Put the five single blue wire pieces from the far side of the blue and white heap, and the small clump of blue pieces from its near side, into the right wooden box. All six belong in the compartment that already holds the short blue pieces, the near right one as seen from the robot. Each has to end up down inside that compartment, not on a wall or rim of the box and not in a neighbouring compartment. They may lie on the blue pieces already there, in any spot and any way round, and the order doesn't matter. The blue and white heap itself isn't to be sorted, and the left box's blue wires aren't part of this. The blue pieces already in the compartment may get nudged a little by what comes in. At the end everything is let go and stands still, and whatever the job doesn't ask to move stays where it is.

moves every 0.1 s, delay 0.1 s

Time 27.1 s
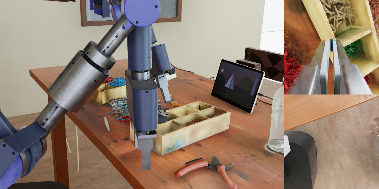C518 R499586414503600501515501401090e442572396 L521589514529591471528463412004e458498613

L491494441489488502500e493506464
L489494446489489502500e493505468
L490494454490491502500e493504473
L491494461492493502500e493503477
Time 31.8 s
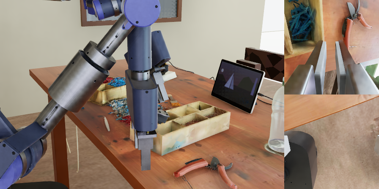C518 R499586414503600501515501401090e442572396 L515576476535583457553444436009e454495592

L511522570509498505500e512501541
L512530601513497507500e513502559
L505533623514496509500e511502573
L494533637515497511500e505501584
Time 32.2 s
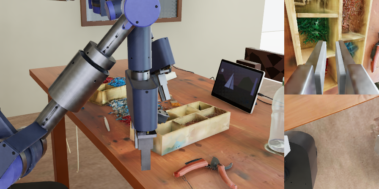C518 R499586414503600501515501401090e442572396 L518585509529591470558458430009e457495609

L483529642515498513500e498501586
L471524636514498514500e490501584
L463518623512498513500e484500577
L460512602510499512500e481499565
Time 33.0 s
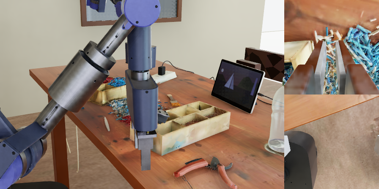C518 R499586414503600501515501401090e442572396 L497600594500600501567501426009e451496661

hold
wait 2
L500504500500500500506
L501508501500500500506
L501509502
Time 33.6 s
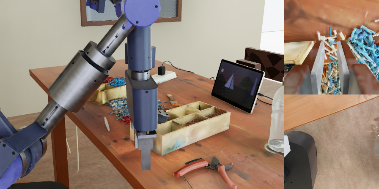C518 R499586414503600501515501401090e442572396 L497601593499600500567501426014e450496662

L501508502
L501508501
L501507501
L501506501
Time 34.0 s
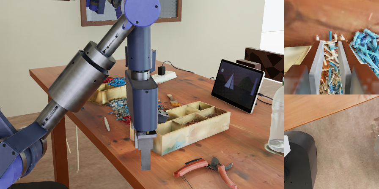C518 R499586414503600501515501401090e442572396 L497604594499600500567501426015e450498661

L500505501500499500500
L500504500
L501504500
L501504501
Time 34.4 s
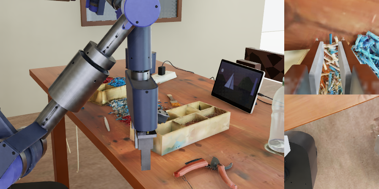C518 R499586414503600501515501401090e442572396 L497606594499600500567501426015e450499661

L500503501
L500503500
L500503500
L500503500
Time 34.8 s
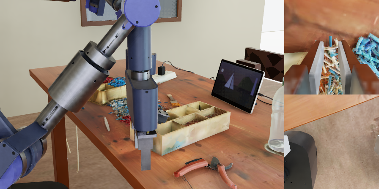C518 R499586414503600501515501401090e442572396 L497607594499600500567501426015e450499661

L500502500
L500502500
L500503500
L500503500
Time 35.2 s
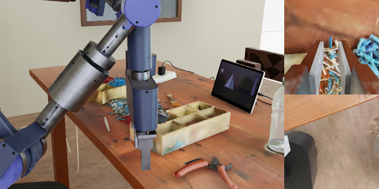C518 R499586414503600501515501401090e442572396 L498608594499600500567501426015e450500661

L500502500
L500502500
L500503500
L500503500
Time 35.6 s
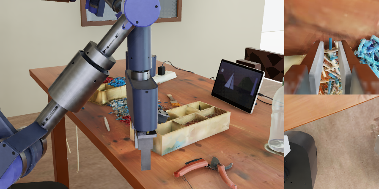C518 R499586414503600501515501401090e442572396 L497610594499600500567501426015e450500660

L500502500
hold
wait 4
L500501500500500500495
L500500500500500500495
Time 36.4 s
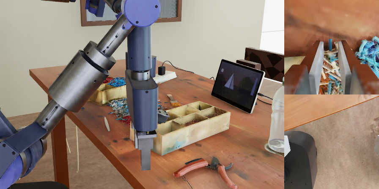C518 R499586414503600501515501401090e442572396 L497610594499600500567501426013e450501660

L500500500500500500495
L500500500500500500495
L500500500500500500495
hold
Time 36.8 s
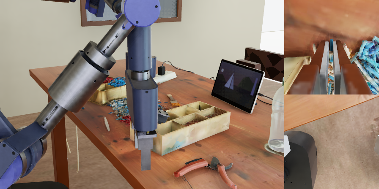C518 R499586414503600501515501401090e442572396 L497610594499600500568501426004e450501660

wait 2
L500494500500500500507
L500488500
L500486500
L501486500
L501485500
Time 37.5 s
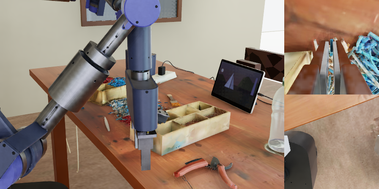C518 R499586414503600501515501401090e442572396 L497607594499600501567501426004e450499661

L500485501
L500485501
L501487500
L501493500
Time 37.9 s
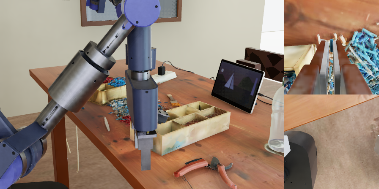C518 R499586414503600501515501401090e442572396 L497601594499600501567501425004e450496662

hold
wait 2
L504500492499500499500e502501496
L516500469497500496500e508502481
L529499440495500492500e514503461
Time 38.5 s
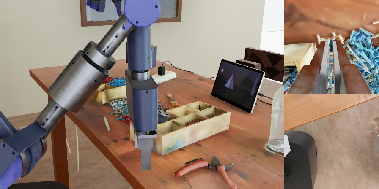C518 R499586414503600501515501401090e442572396 L499600592500600500567500426004e451496659

L537495409492501489500e518504442
L538491386489501487500e517504428
L532486368487502486500e512504419
L521480359485503486500e505504414
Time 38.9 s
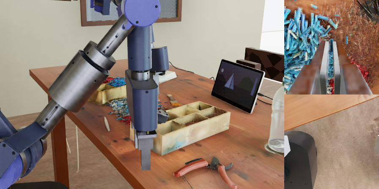C518 R499586414503600501515501401090e442572396 L515597552517598487565478428004e457497635

L508475359484504488500e497504415
L496472368485504490500e491503421
L487473385487504492500e487502431
L484478413490504494500e487501449
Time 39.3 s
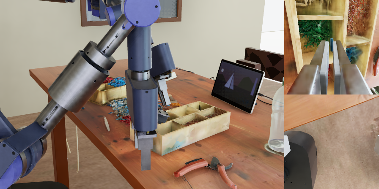C518 R499586414503600501515501401090e442572396 L518586496532588465557452433004e457498603

L488486448493502497500e491501470
L494495480e496500489
L500499497
hold
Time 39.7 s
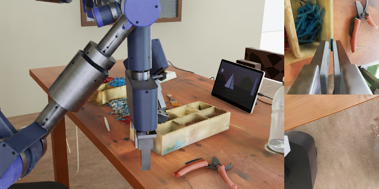C518 R499586414503600501515501401090e442572396 L514581477534583456553444436004e453499591

hold
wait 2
L502506498e498504496
L506520494e493516487
L510536492e486528479
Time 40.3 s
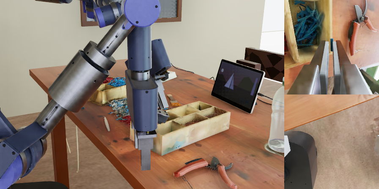C518 R499586414503600501515501401090e442572396 L516583477535583457553444437004e452501589

L507545491e481534474
L505542494e481531476
L501529496e486521483
L499513498e493509492
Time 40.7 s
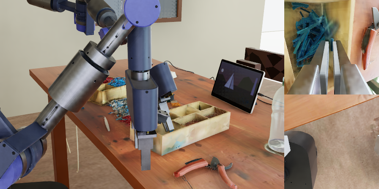C518 R499586414503600501515501401090e442572396 L520599475535583457553444436004e446511581

L499503499
hold
hold
hold
L500500500500499500514
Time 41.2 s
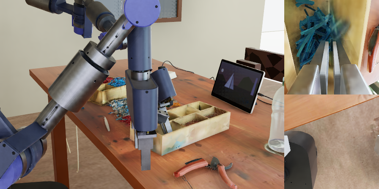C518 R499586414503600501515501401090e442572396 L519601475535583457554445436004e445514580

L500500500500499500506
hold
hold
hold
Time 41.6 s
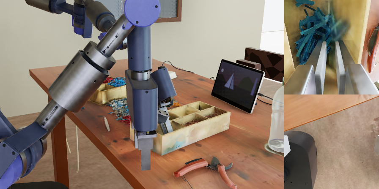C518 R499586414503600501515501401090e442572396 L519601475535583457554445437009e445513580

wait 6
L499488501e505491505
L497461504e517472519
L495441509e523457529
L497449512e518462525
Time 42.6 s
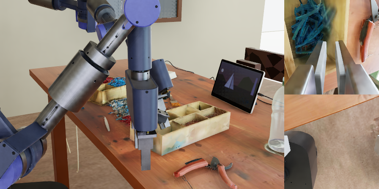C518 R499586414503600501515501401090e442572396 L516591474534583456554445437009e448508583

L499476507e508482512
L501494502
hold
hold
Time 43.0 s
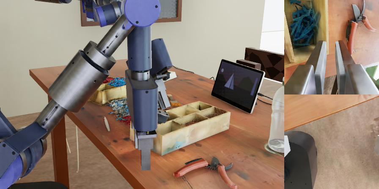C518 R499586414503600501515501401090e442572396 L516581476535583456553444437009e453499589

hold
L501501504501501500500e500501501
L503503514504502500500e501506506
L506505526507503500500e502513513
L510509540509505500500e503519520
L512512555511506501500e503525526
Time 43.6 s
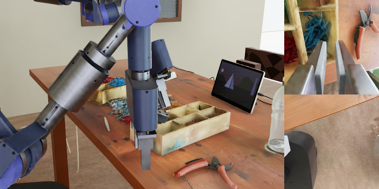C518 R499586414503600501515501401090e442572396 L518583484533586461550449430009e453503593

L512516568513507503500e501529530
L511519580515507505500e499532532
L508522590515507507500e496534533
L503524596514507508500e494534535
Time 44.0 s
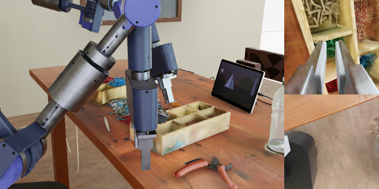C518 R499586414503600501515501401090e442572396 L523589514526594476543467416009e453514605

L497526598513506510500e492533535
L491525596512506511500e490530531
L486522587511505512500e489527527
L485519574508504511500e490522522
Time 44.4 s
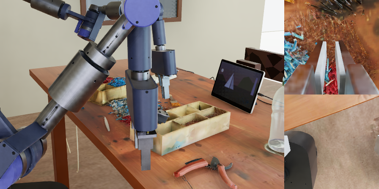C518 R499586414503600501515501401090e442572396 L521598554510599493536490407009e450527618

L486513555505503508500e492517518
L490508533503502505500e494510511
L496504512e498503504
L500501502
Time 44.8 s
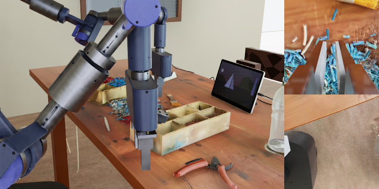C518 R499586414503600501515501401090e442572396 L516603574499600500533500406009e447534625

hold
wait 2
L501503501500500500506
L502505502500499500506
L502506502
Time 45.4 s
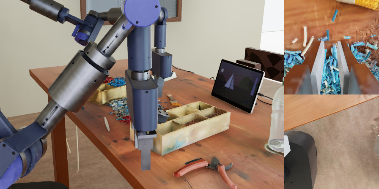C518 R499586414503600501515501401090e442572396 L517604574499600500533500406014e447534625

L501505502
L501505502
L501505502
L501504502
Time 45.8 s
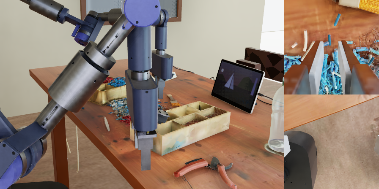C518 R499586414503600501515501401090e442572396 L517606575499600500534500406015e447534625

L501503501
L501503500
L500503500
L500503501
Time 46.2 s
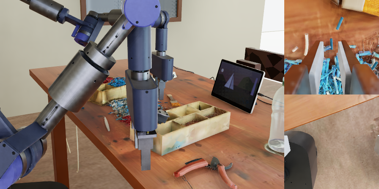C518 R499586414503600501515501401090e442572396 L518607576499600500534500406015e447534625

L500503500
L500502500
L500502500
L500503500
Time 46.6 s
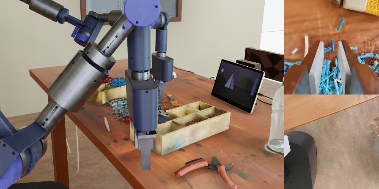C518 R499586414503600501515501401090e442572396 L518608576499600500534500406015e446535625

L500503500
L500502500
L500502500
L500503500
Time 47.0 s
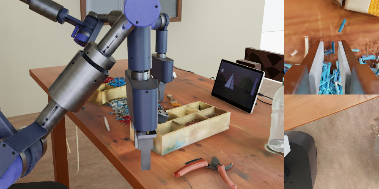C518 R499586414503600501515501401090e442572396 L518609576499600500534500406015e446535625

L500503500
L500502500
hold
hold
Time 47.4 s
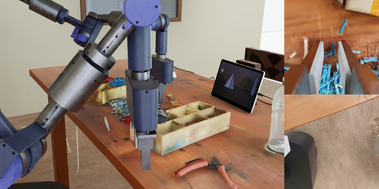C518 R499586414503600501515501401090e442572396 L518610576499600500534500406015e446535625

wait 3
L500500500500499500495
L500501500500499500495
L500500500500500500495
L500500500500500500495
L500500500500500500495
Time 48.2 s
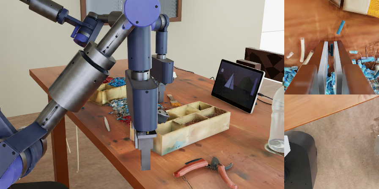C518 R499586414503600501515501401090e442572396 L518610576500600499534499406005e446535625

hold
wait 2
L500494501500500500507
L500488501
L500486500
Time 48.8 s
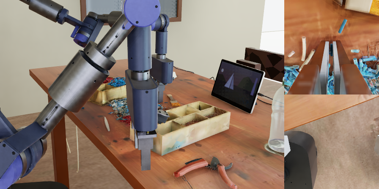C518 R499586414503600501515501401090e442572396 L517610576499600500534500406004e446535625

L500486500
L500486500
L501485500
L501491500
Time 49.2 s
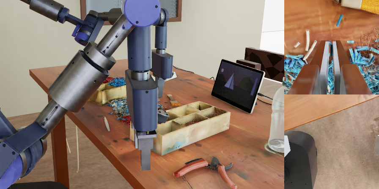C518 R499586414503600501515501401090e442572396 L517604576499600500533500406004e447534625

L500497500
hold
hold
hold
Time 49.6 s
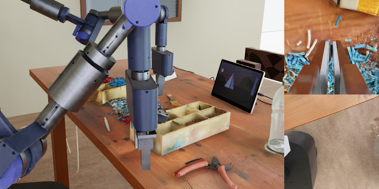C518 R499586414503600501515501401090e442572396 L517602576500600500533500406004e448532625

L502498495500499499500e501498498
L507496480498498497500e503494494
L512492461496497493500e506489488
L515487443494496490500e507485483
L515484428492496489500e509480477
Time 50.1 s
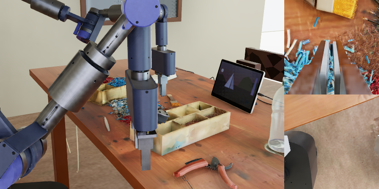C518 R499586414503600501515501401090e442572396 L521600566506600496538494408004e449529623

L512481417490495489500e509476473
L507480410489494489500e508473470
L501480408487494490500e507472469
L494482410486494492500e505472469
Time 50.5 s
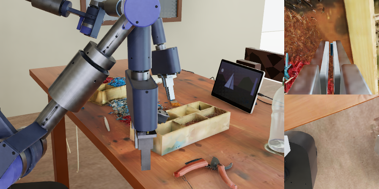C518 R499586414503600501515501401090e442572396 L526593530523596483545474414004e452520612

L489485416486494494500e503472469
L485487424487495496500e501473470
L484490435488495497500e500475473
L484493446489495499500e499478477
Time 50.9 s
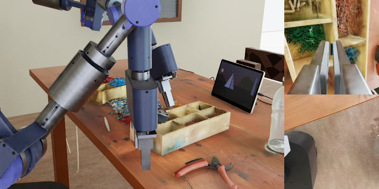C518 R499586414503600501515501401090e442572396 L521587496533588467550454427004e454509600

L486495458491497500500e498483481
L490497471493498500500e498487487
L494499484496499500500e499492493
L498499495e500497497
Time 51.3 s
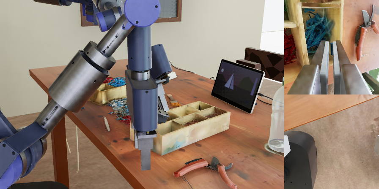C518 R499586414503600501515501401090e442572396 L516585481535584458553445436004e453503593

hold
hold
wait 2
L501505497e498504495
L504516492e492513486
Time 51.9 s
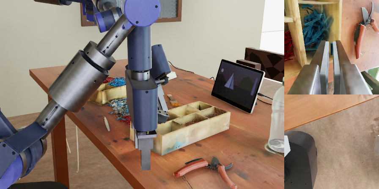C518 R499586414503600501515501401090e442572396 L516585479535583457554445436004e452503591

L506527486e486522476
L504535485500501501500e481526471
L501533487e481524473
L499522492e487516483
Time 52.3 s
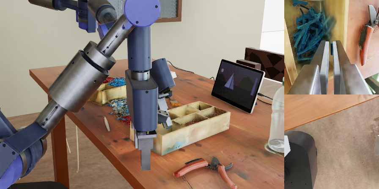C518 R499586414503600501515501401090e442572396 L519598474535583457553445436004e447510582

L498509496e495507494
L500502499
hold
hold
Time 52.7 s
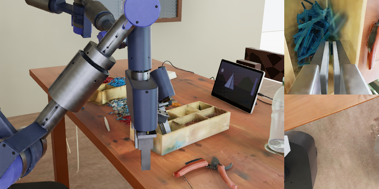C518 R499586414503600501515501401090e442572396 L518601474534584457553445436004e445513579

hold
hold
L500500500500501499514
L499500500500501499506
hold
